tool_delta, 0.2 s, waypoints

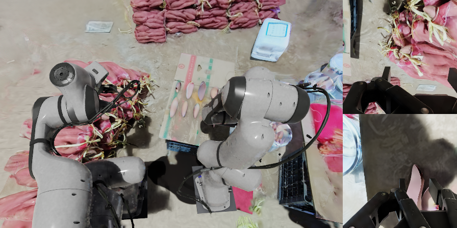R 277 1073 525, 2 100 1, -98 2 20, 42. L -307 710 493, -4 89 45, -100 -2 -6, 89. Camera 1138, 0 88 47, 100 0 0

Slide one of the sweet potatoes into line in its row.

R498508543498502503501
